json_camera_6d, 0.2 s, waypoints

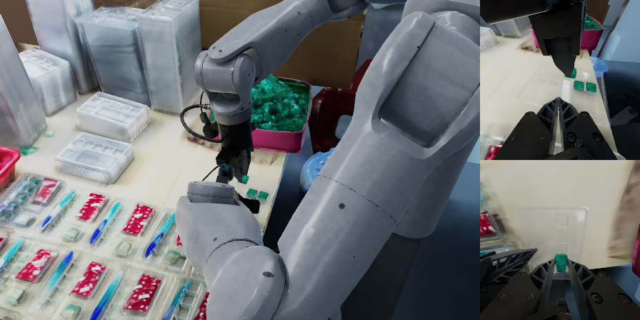R 6 34 1056, 14 80 58, 42 -58 69, 19. L -23 89 1035, 10 0 100, 99 11 -10, 0. Camera 759, 2 -76 -65
{"right": {"position": [0.006, 0.034, 1.056], "rotation": [-0.894, -0.147, 0.423, 0.424, -0.581, 0.695], "gripper": 0.019}, "left": {"position": [-0.023, 0.089, 1.035], "rotation": [0.109, -0.994, -0.013, 0.989, 0.109, -0.096], "gripper": 0.000}}

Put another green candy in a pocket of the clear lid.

{"right": {"position": [0.004, 0.040, 1.062], "rotation": [-0.894, -0.147, 0.423, 0.424, -0.581, 0.695], "gripper": 0.012}, "left": {"position": [-0.023, 0.089, 1.035], "rotation": [0.109, -0.994, -0.013, 0.989, 0.110, -0.095], "gripper": 0.000}}
